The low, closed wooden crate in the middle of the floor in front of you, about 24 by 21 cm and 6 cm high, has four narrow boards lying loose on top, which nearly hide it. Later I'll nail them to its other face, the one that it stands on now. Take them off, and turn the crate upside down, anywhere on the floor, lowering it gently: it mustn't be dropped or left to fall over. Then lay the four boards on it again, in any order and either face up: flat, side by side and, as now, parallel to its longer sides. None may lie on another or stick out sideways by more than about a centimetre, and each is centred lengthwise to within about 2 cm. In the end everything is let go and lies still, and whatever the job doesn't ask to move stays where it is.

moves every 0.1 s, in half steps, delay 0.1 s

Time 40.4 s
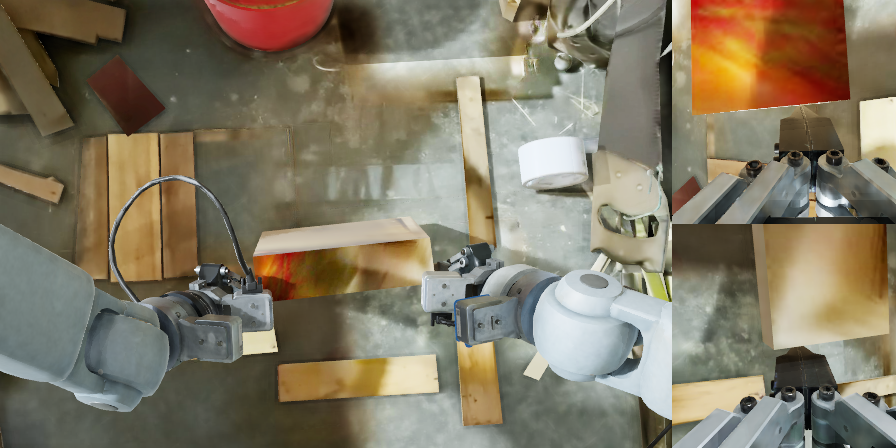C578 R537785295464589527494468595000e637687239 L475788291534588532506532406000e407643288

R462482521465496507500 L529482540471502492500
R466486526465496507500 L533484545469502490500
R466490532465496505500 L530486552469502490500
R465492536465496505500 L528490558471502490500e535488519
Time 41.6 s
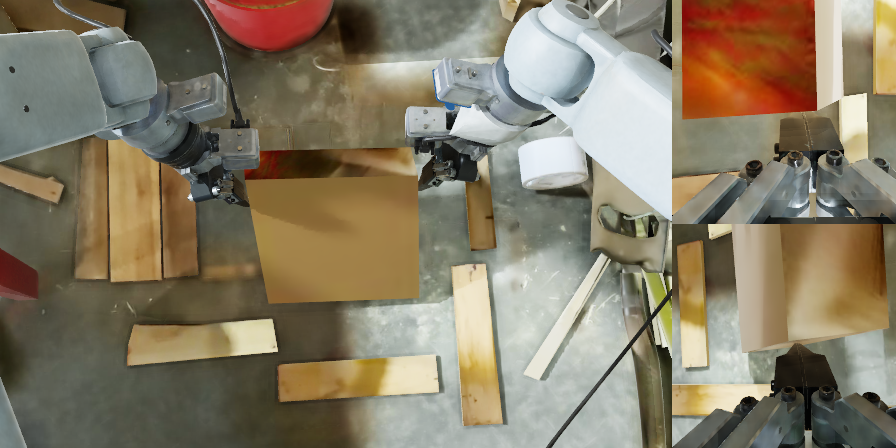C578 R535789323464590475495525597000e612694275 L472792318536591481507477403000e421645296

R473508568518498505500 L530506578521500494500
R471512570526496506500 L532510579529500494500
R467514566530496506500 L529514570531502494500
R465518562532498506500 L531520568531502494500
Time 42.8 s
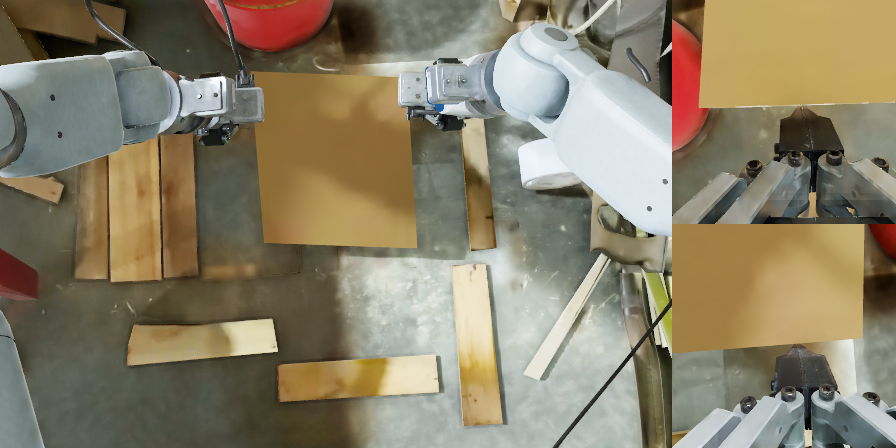C578 R534809355463590523494474596000e607703273 L472812351534590529506528404000e424661297

R457544489521494508500 L542538501523504494500
R456538477514494507500 L541534489514504495500
R454530471506494506500 L539528483506504494500
R451522480505494508500 L539524493508504495500e503538492
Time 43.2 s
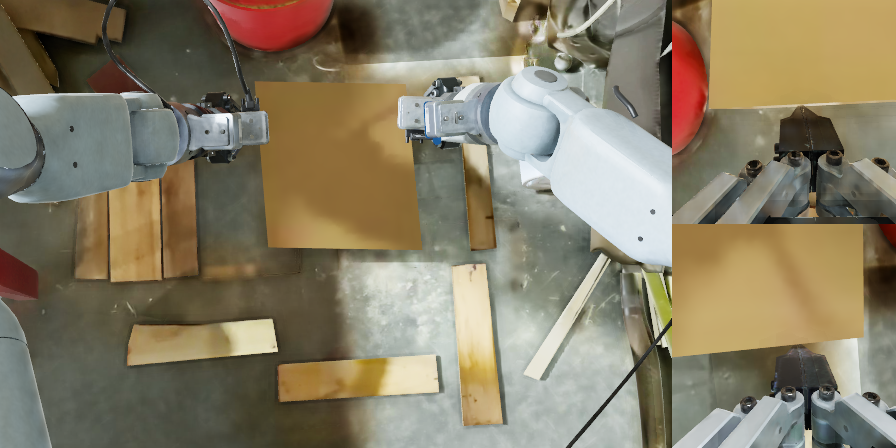C578 R535817354464588532495464593000e606707269 L472819351534586538505538408000e425669296

R449520480503494508500 L541522493506504494500e501538492
R449516480501492508500 L541518489501502492500
R447508484501492508500 L539512493501502492500
R447502486501494508500 L541508493500502494500
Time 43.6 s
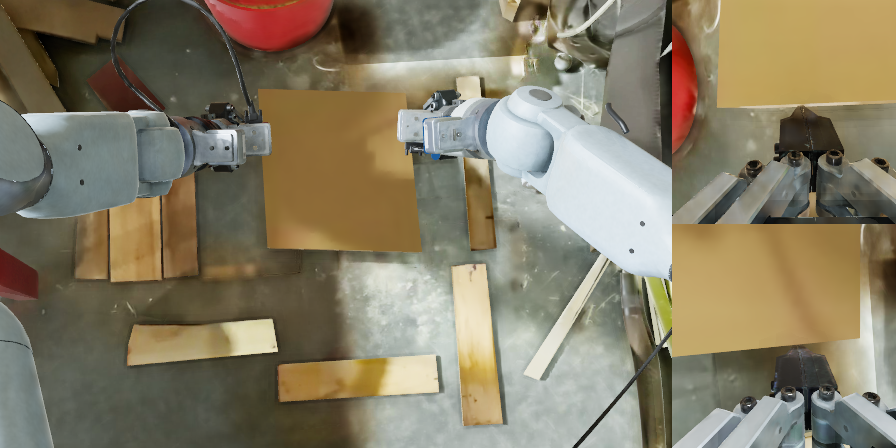C578 R535823353464587533494463593000e604709268 L472824350534585540506540409000e425673295

R447500484499494508500 L543506493500504494500
R445500486499494508500 L545506493498504494500
R447498486499494508500 L543504491498504494500
R449498484499494508500 L543502489498504494500e500516494
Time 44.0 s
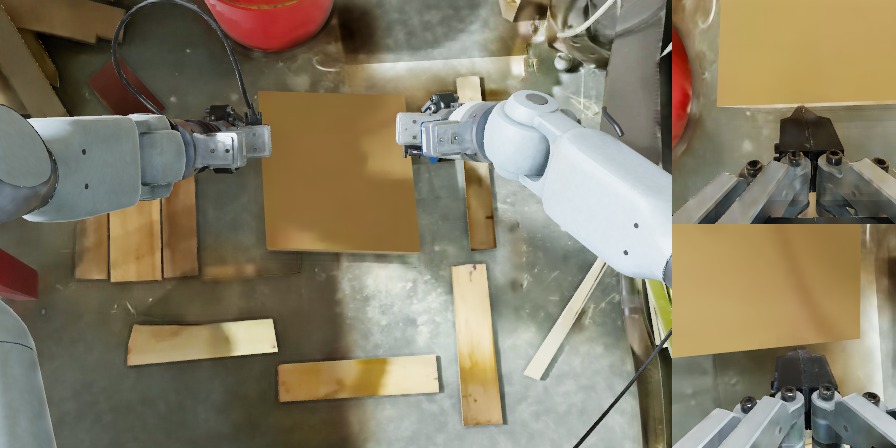C578 R534824353464587533495463593000e604709268 L472826351533586540506540409000e425675294

R449500484499492508500 L543504489499504492500e496518494
R447500482499492508500 L543504489499502492500
R447500482499494508500 L541502487499504492500
R447498482499494508500 L541500487498504494500
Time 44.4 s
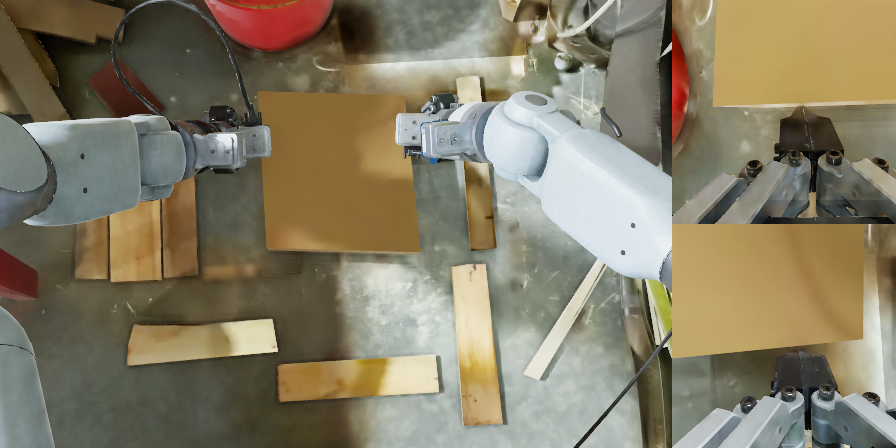C578 R534825353464587534494462592000e603710269 L472827351533585540506540409000e425677293

R447496482497494508500 L543498487498504494500
R431494481497492510500e483506507 L533498488
R429492481499492510500 L533498490
R421490478499492512500e485506507 L531498490
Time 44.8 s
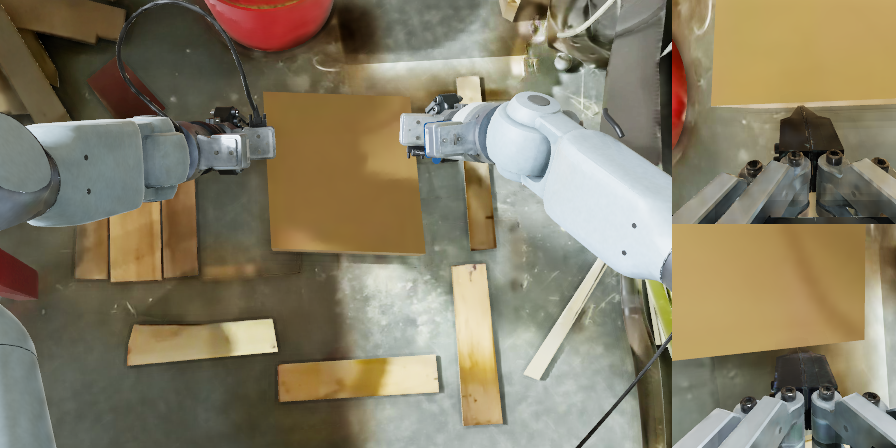C578 R537826353465588533495462593000e603710268 L474827351535585540506540409000e425678293

R425490480499492512500 L527498490
R427488479499490510500 L529498490
R500500500500500500500 L500500500500500500500
R500500500 L500500500
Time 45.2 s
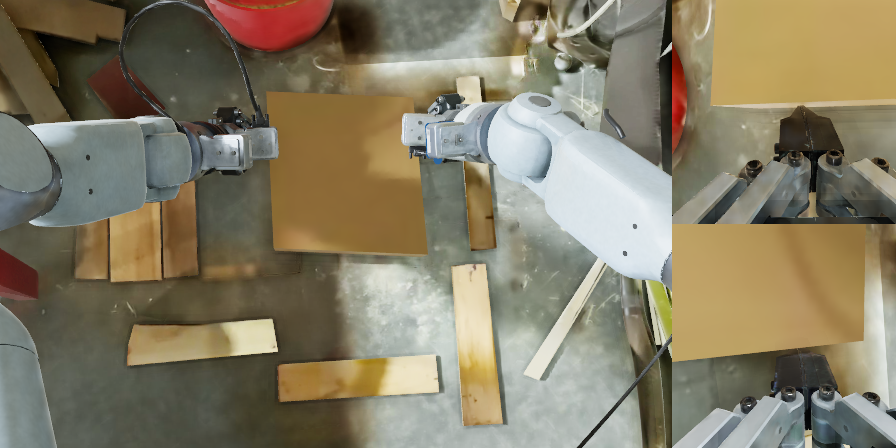C578 R539826354467588534495462592000e603710268 L475827350535585540506540409000e425678293

R478490496
R480488497
R494492500
R494494502
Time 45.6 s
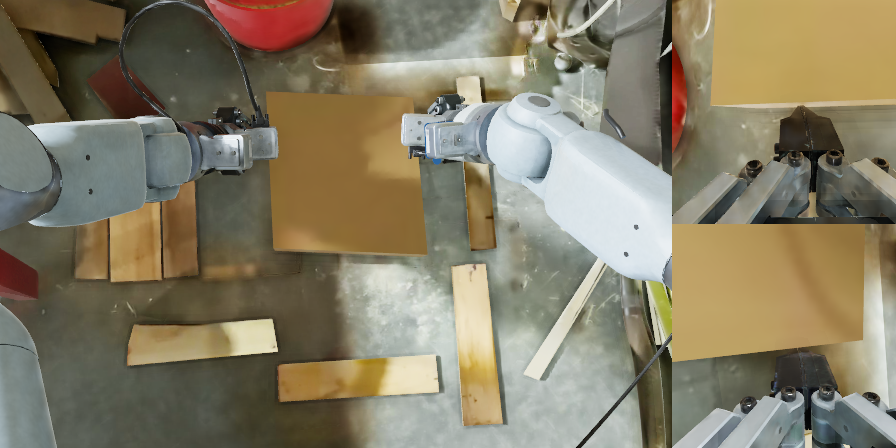C578 R537825353466588534495463593000e604709268 L475827350535585540506540409000e425678293

R494494502
R506494502 L490500499
R518494503 L478500498
R525490510500506502500 L473494488
R527486514498514502500 L473488480
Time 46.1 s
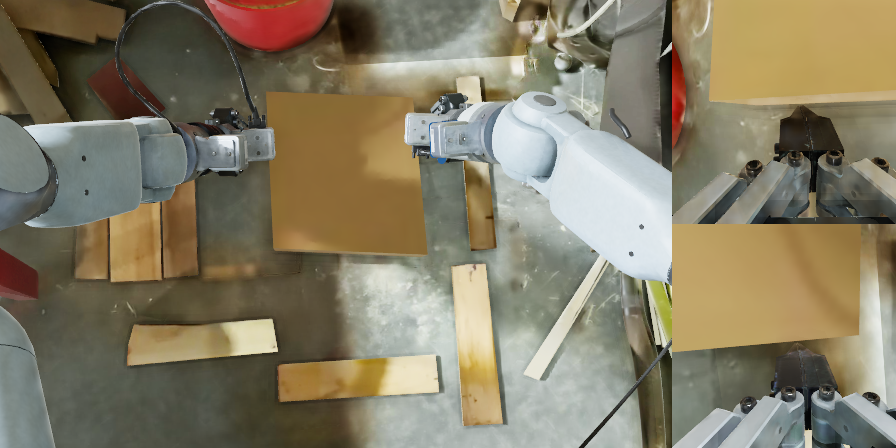C578 R540824354466588534497463593000e605709268 L472827349535585539506540409000e423676293

R529482520494522504540 L479480464498500500500
R532480522492530505540 L477476452496500500500
R531484520494534506540 L479480434492500499500
R521492514494536506530 L486484421490500499500
